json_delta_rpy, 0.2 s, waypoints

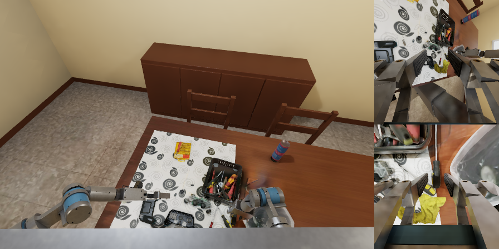R 305 -254 46, 8 -3 -100, -37 -93 0, 39. L 335 99 253, 23 -65 -72, -16 -76 63, 48. Base. Camera 54 -1 1040, 66 -1 -75, -1 -100 0

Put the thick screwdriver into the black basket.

{"right": {"position": {"x": 1.7, "y": -0.2, "z": -17.3}, "rotation": {"roll": -0.1, "pitch": 0.4, "yaw": -0.3}}, "left": {"position": {"x": 0.8, "y": 0.1, "z": 0.7}, "rotation": {"roll": -0.1, "pitch": 0.3, "yaw": 0.0}, "grip": 0.53}}
